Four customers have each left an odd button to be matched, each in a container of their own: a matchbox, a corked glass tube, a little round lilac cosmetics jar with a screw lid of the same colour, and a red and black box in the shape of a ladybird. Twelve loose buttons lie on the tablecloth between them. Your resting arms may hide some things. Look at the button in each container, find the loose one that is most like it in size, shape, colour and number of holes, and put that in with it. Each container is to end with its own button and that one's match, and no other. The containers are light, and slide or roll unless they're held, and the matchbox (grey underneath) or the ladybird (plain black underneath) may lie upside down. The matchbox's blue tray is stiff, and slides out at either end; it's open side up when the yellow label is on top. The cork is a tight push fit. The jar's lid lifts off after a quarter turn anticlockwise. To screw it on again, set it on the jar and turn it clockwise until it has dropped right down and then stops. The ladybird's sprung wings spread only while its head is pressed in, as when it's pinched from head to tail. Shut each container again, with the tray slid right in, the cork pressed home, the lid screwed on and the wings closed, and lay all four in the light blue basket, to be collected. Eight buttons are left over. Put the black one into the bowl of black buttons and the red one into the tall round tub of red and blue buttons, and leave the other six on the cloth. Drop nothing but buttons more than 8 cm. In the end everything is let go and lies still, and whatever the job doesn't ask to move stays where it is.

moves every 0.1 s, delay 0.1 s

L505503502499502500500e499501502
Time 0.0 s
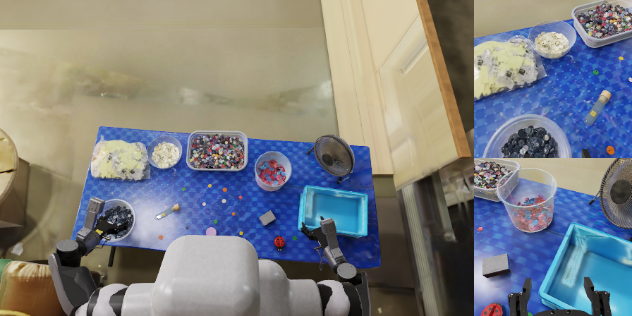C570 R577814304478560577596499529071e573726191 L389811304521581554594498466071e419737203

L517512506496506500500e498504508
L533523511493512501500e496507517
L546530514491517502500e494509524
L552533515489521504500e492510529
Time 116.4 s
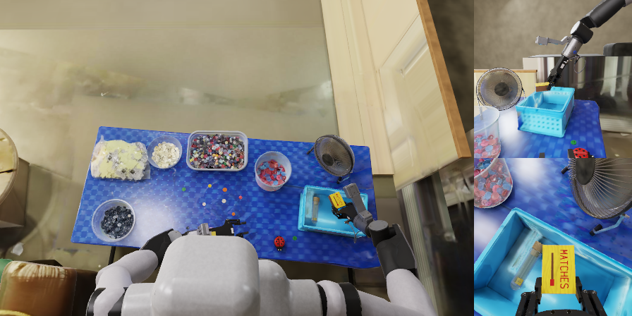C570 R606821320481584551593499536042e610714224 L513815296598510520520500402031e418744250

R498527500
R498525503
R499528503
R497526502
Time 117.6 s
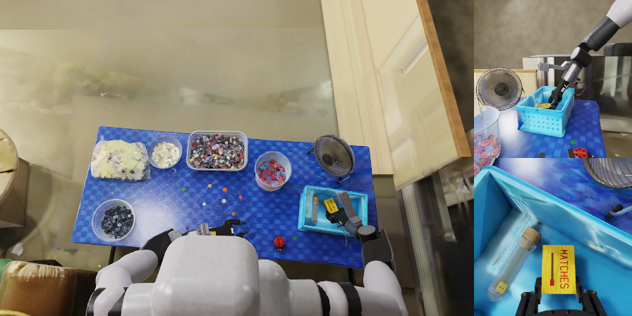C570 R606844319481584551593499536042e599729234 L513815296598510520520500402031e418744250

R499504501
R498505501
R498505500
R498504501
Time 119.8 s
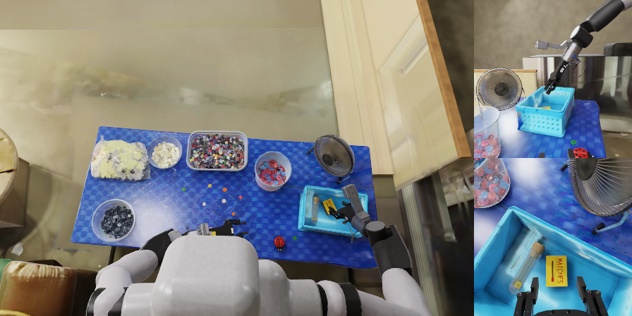C570 R604820320481583552594500535052e610715224 L513815296598510520520500402031e418744250

R472481495
R491494497
R501500499
R501500500
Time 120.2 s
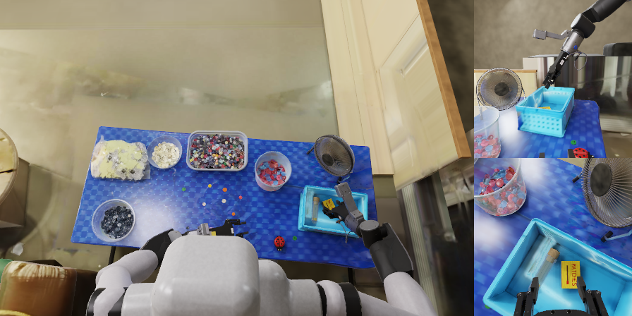C570 R596814319480583552593500536052e612710220 L513815296598510520520500402031e418744250

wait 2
R498499501500498500500e500500501
R490499502502493500500e499502501
R479499501505485501500e498504501
R468500497506479502500e496507500
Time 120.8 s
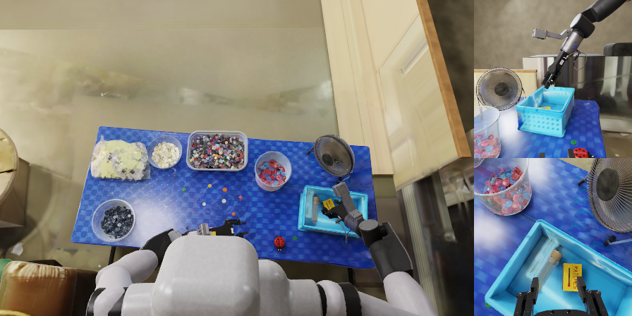C570 R592813320474581552588498547052e611711221 L513815296598510520520500402031e418744250

R461503489505474501500e495509500
R456506479504469501500e494510501
R456510468502465500500e494511501
R462514458500464499500e493511501
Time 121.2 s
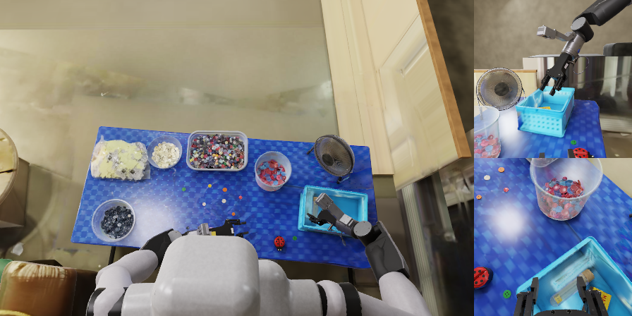C570 R577815313455579542564495577052e610713221 L513815296598510520520500402031e418744250

R469516452498465499500e493511502
R479517450497467498500e494510502
R488515455496472497500e495508502
R495512464496479497500e496506501
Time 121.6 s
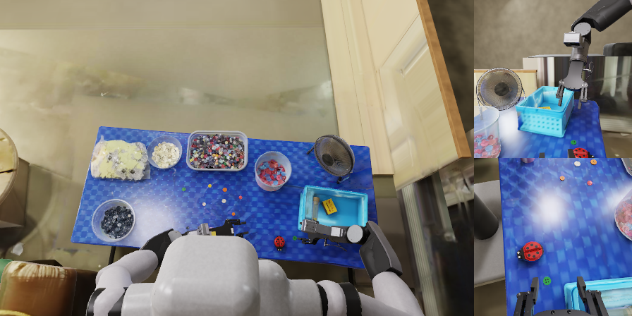C570 R565822290443582509513498599052e607718221 L513815296598510520520500402031e418744250

R498507479498487498500e497504501
R499503493499495499500e499502500
hold
hold
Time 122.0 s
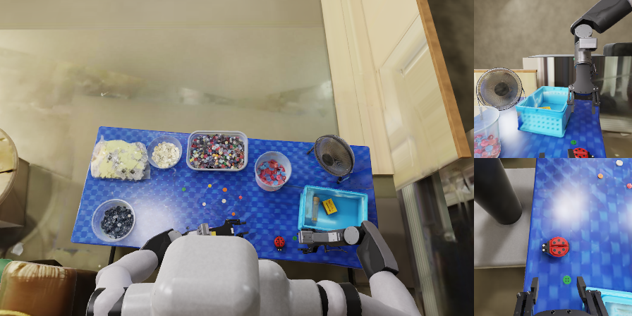C570 R564824285444583501501499600052e606719222 L513815296598510520520500402031e418744250

hold
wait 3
R495507500500499500519
R490515500500498500519
R486517501500498501512
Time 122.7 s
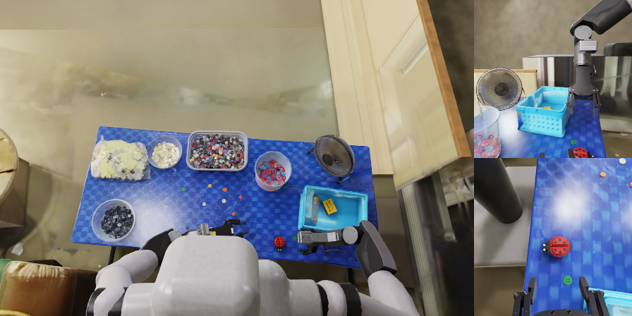C570 R563827284445583499500500600069e605721223 L513815296598510520520500402031e418744250

R486517503501498501500
R483522503
R480526502
R480525502
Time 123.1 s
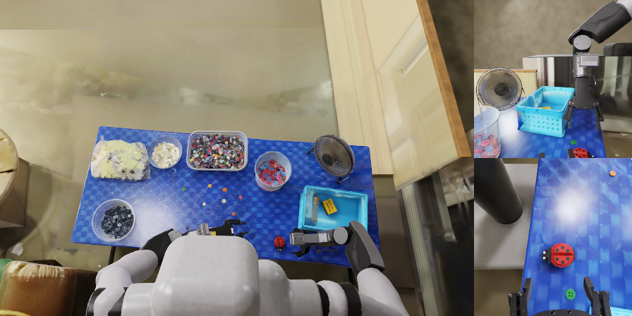C570 R558835284445583499498500600070e600727225 L513815296598510520520500402031e418744250

R487514503
R490511503
R491513502
R489512500
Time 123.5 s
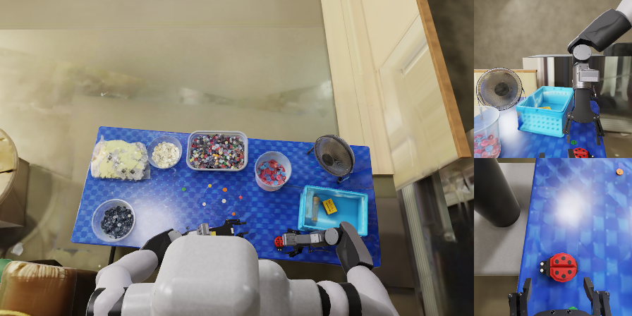C570 R552843284445583499498500600070e595732228 L513815296598510520520500402031e418744250

R491510501
R493508501
R495506501
R496504501
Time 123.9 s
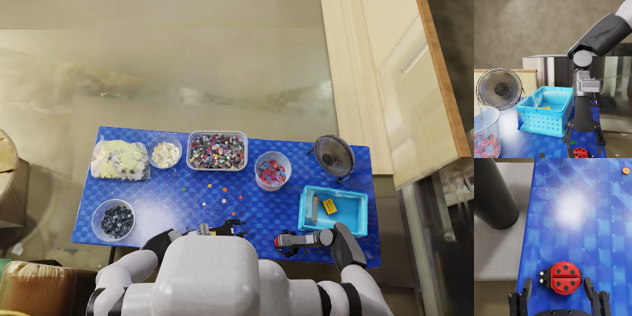C570 R549847284444583499498500600070e592735229 L513815296598510520520500402031e418744250

R496504501
R496504501
R496504501
R496504501
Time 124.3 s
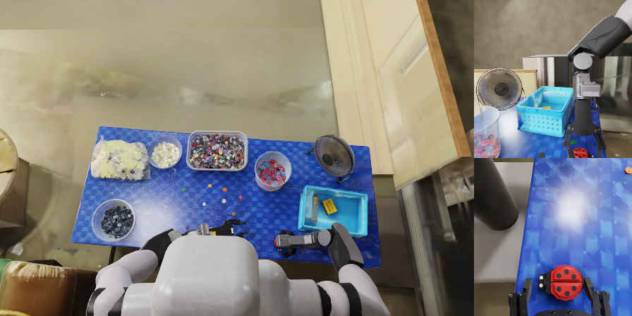C570 R548849284444583499498500600070e591736230 L513815296598510520520500402031e418744250

R497502501
hold
hold
hold
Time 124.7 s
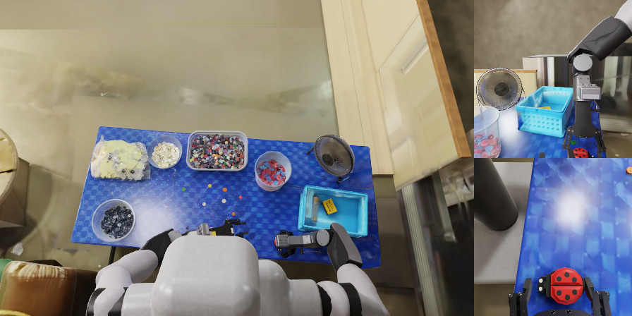C570 R548849284444583499498500600070e590736230 L513815296598510520520500402031e418744250

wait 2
R500500501500500500460
R500500501500500500460
R500500500500500500460
R500500499500500500460
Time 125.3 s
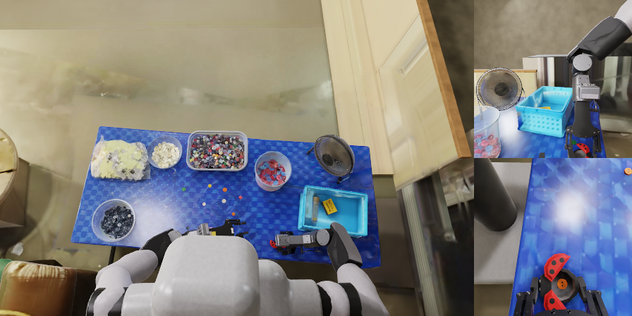C570 R548849285444583499498499600052e590736230 L513815296598510520520500402031e418744250

R500500499500500500460
R501500499499500500460
hold
hold
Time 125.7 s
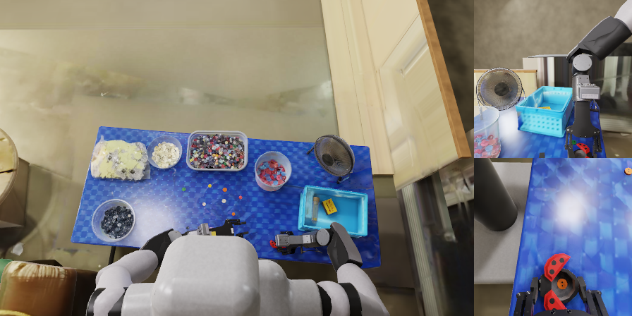C570 R548849285444583499498500600052e591736230 L513815296598510520520500402031e418744250

hold
hold
R500486499
R500470499
R502478500
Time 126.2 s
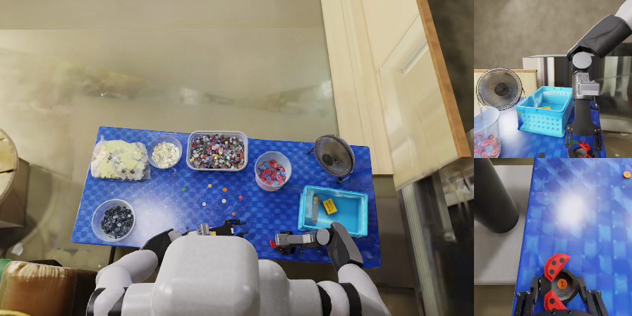C570 R547845285444583499498500600052e591735229 L513815296598510520520500402031e418744250

R502494499
hold
hold
hold
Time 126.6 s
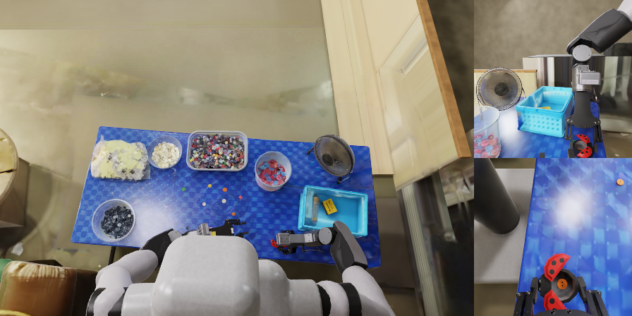C570 R547842285444583499498500600052e593733227 L513815296598510520520500402031e418744250

R497498507501502499490e499501500
R489491528501508499490e494505502
R478480551502514499490e487510506
R472469566502518500490e483513509
R471463565502518502490e482514510
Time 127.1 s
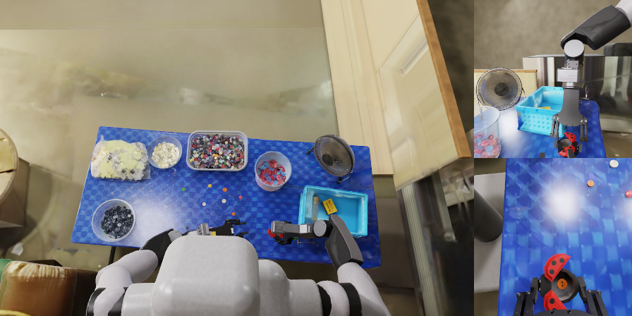C570 R542836301447585508516500599053e590736229 L513815296598510520520500402031e418744250

R476464554502516503490e484511509
R484474535501511503490e489507506
R492488515501504502490e495503503
R497496504
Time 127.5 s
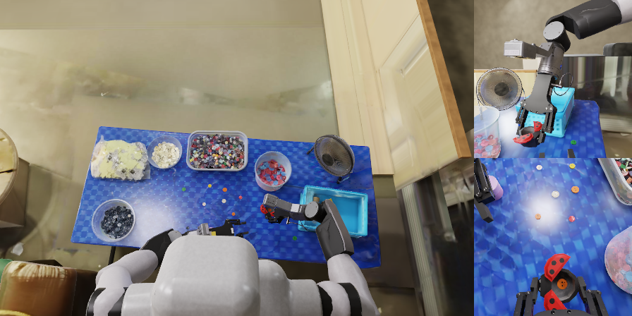C570 R536826316447583518531500595053e586739231 L513815296598510520520500402031e418744250

hold
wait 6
L502502499500502501500e502500502
L508507496501507504500e504500506
L514513494502512509500e507499512
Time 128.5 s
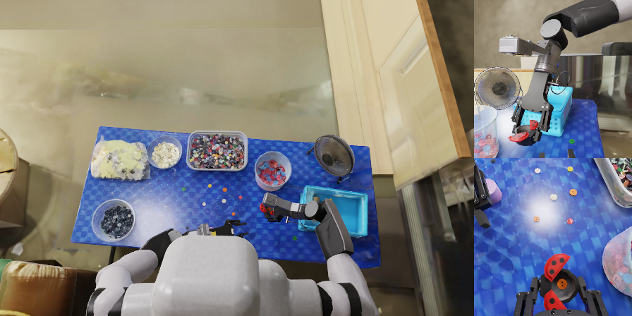C570 R535825316447583518532500595053e586739231 L514817294598512515515500401031e419744252

L517519494502517514500e508498517
L514524494503520518500e510497521
L508527500505521521500e512496524
L499530506506521525500e513494526
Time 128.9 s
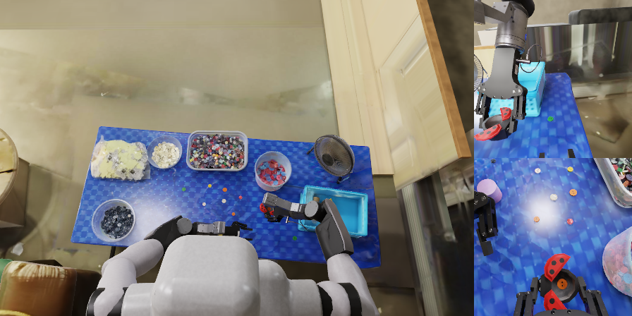C570 R535825316447583518532500595053e586739231 L518829290591539488485504401031e423742259

L490530517507519527500e514492528
L482526528508517528500e514491528
L475521537510513529500e514490526
L472513544510509527500e511490524
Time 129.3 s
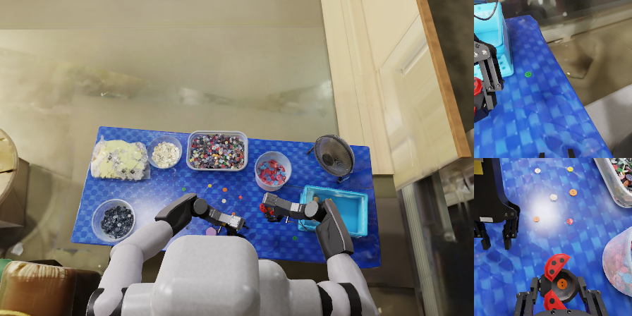C570 R535825316447583518532499595053e586739231 L509842299561575474459502409031e428739269

L473505544510507524500e512490521
L477500542509504520500e511491518
L483496534507502514500e508492514
L491496522505501508500e505495509
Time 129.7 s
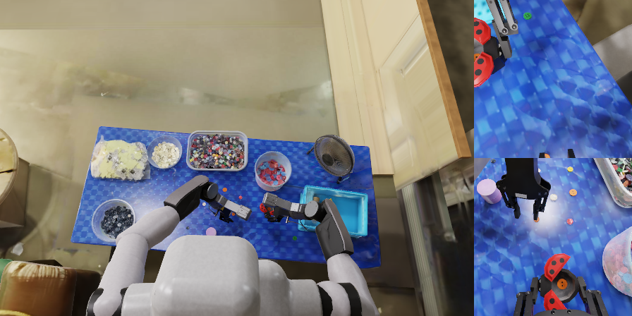C570 R535825316447583518532499595053e586739231 L498844315534592481452500412031e432736276

L497498509502501503500e503498504
hold
hold
hold
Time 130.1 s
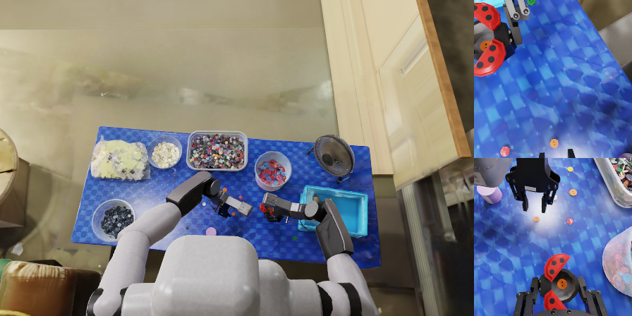C570 R535825316447583518532499595053e586739231 L498843317531593483452500412031e433735277

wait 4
L501504499500500500495
L503507499500500500495
L503507498
L503507498
L502507498
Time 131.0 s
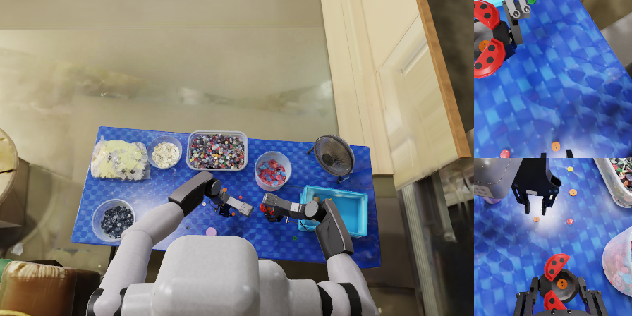C570 R535825316447583518532499595053e586739231 L498845317531593483452500412026e435735277

L502506498
L502505498
L502505498
L502505498
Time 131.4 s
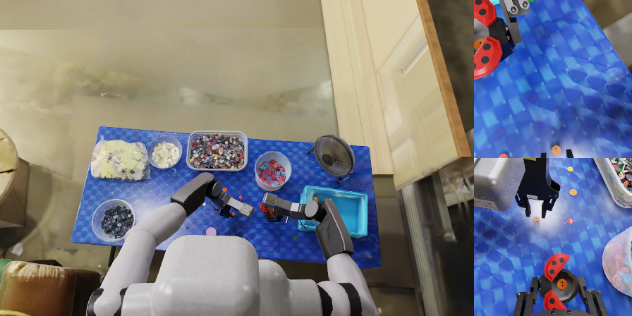C570 R535825316447583518532499595053e586739231 L499847316531593483452500412026e438736278

L502505498
L502505498
L502505498
L501505498
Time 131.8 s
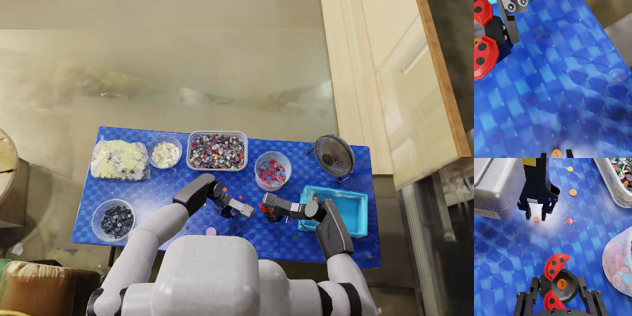C570 R535825316447583518532499595053e586739231 L500849316531593483452500412026e441736278

L501505499
L500505499
L500505499
L500504500
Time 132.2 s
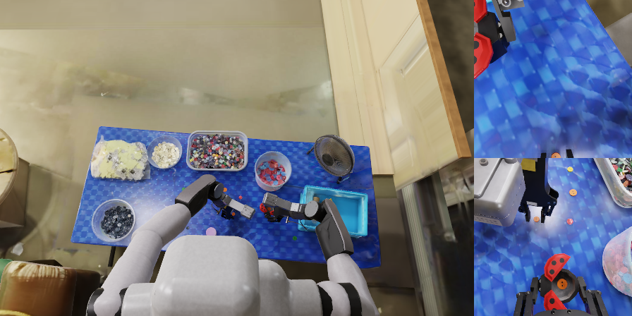C570 R535825316447583518532499595053e586739231 L500851315531593483452500412026e443735278

L500502500
hold
hold
hold
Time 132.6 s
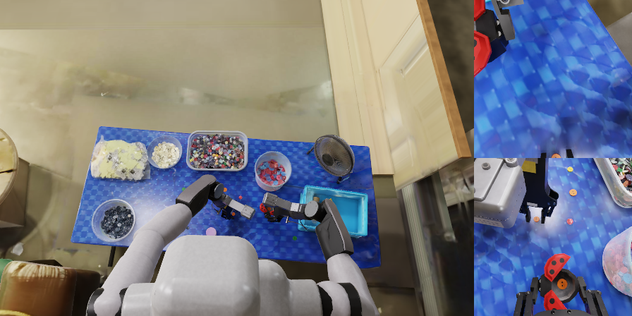C570 R535825316447583518532499595053e586739231 L500851315531593483452500412026e444735278

L500502500500500500495
L500502500500500500495
L499502500500499501495
L498502500500499501495
L499502500500500501495
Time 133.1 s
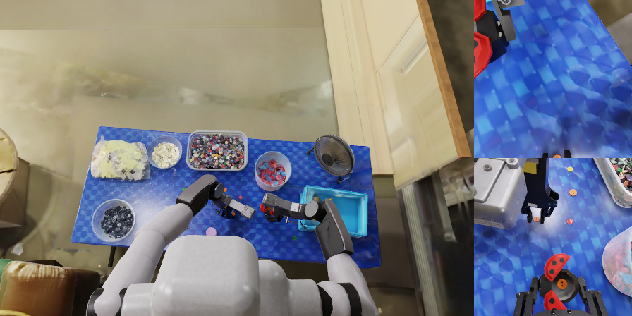C570 R535825316447583518532499595053e586739231 L501852316531593483452500412019e445735278

L499502500500500500495
L498502500500500500495
L498501500500499500495
L498495500500499501495
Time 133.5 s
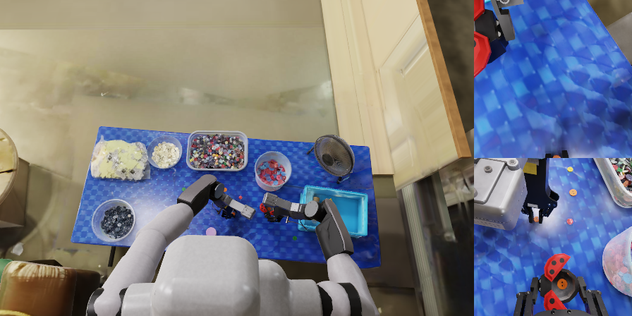C570 R535825316447583518532499595053e586739231 L501852315531593482451500413013e445735278

L499489500500500500495
L501485500500500499495
L500485499500499500495
L501485499500500500508
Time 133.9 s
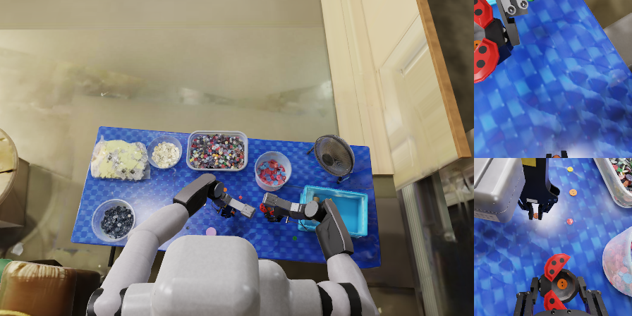C570 R535825316447583518532499595053e586739231 L500847316530594483452500412012e439736277

L501491499
L501497500
hold
hold
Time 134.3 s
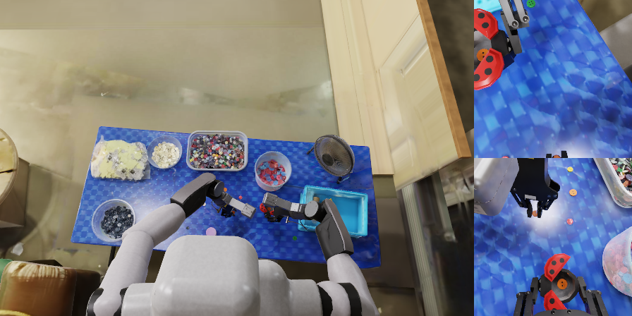C570 R535825316447583518532499595053e586739231 L500845316531594483451500413012e434736277

L507494501500499495500e496501498
L523477507501498483500e488502495
L537453519503496469500e479503490
L537430533507494462500e473503487
L525416542511492461500e471502486
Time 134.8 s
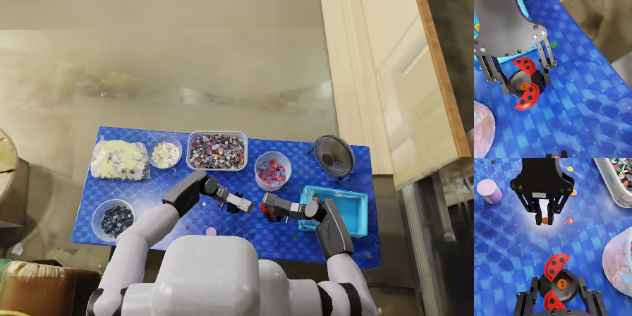C570 R535825316447583518532499595053e586739231 L512830321559579487457518411012e430736275

L511418539512493467500e474501487
L500444526508495480500e483500491
L498477511504498492500e493500496
L499495502
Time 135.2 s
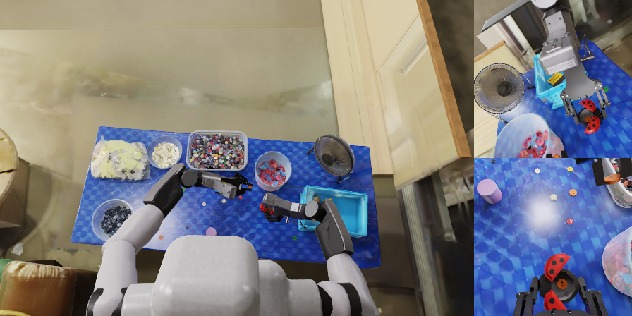C570 R535825316447583518532499595053e586739231 L517803334586551501476542413012e421737271

hold
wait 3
L511508489e506505495
L535525466e520514483
L556534445e531520474
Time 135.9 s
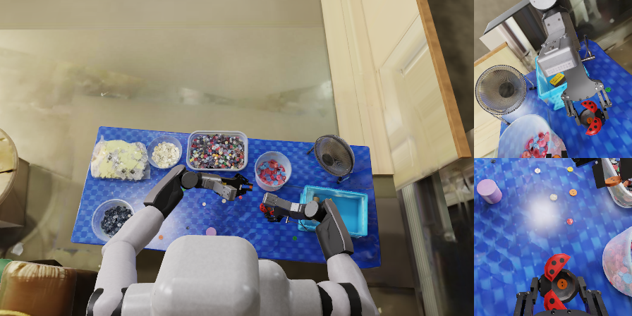C570 R535825316447583518532499595053e586739231 L522807330586551503477545414012e424739268

L551526449e528516476
L525511474e514507488
L505502495
hold
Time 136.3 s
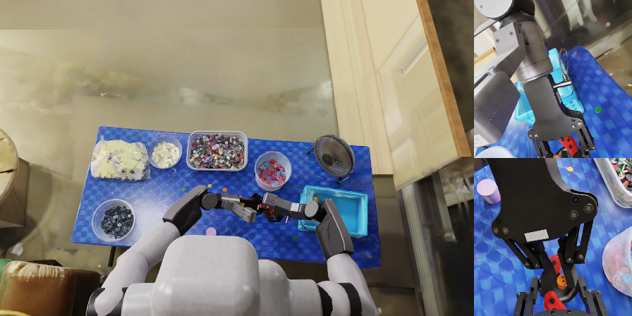C570 R535825316447583518532499595053e586739231 L535813316586550501476544413012e431743262

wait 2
L503505501e505500502
L509512501e514500506
L511512500e517499507
L507506499e510499504
